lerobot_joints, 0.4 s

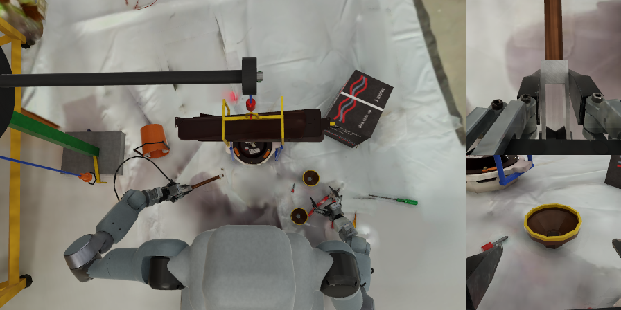R joints -96 71 41 63 15 39 -41, 244 -316 72, 83 41 -38, 45 -89 1, 101. L joints 70 -27 15 -74 -21 -21 33, 256 301 69, 24 -64 -72, -94 -35 -1, 23. Camera 127 -7 1591, 19 7 -98, 1 -100 -6
{"right_j1.pos": -95.7, "right_j2.pos": 71.2, "right_j3.pos": 40.9, "right_j4.pos": 62.9, "right_j5.pos": 14.7, "right_j6.pos": 38.6, "right_j7.pos": -41.2, "right_grip.pos": 100, "left_j1.pos": 69.5, "left_j2.pos": -27.4, "left_j3.pos": 15.2, "left_j4.pos": -74.1, "left_j5.pos": -20.6, "left_j6.pos": -21.4, "left_j7.pos": 32.7, "left_grip.pos": 23}

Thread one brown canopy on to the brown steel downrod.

{"right_j1.pos": -95.7, "right_j2.pos": 71.2, "right_j3.pos": 40.9, "right_j4.pos": 62.9, "right_j5.pos": 14.7, "right_j6.pos": 38.6, "right_j7.pos": -41.2, "right_grip.pos": 100, "left_j1.pos": 71.7, "left_j2.pos": -29.6, "left_j3.pos": 15.8, "left_j4.pos": -82.6, "left_j5.pos": -19.0, "left_j6.pos": -14.6, "left_j7.pos": 26.2, "left_grip.pos": 0}
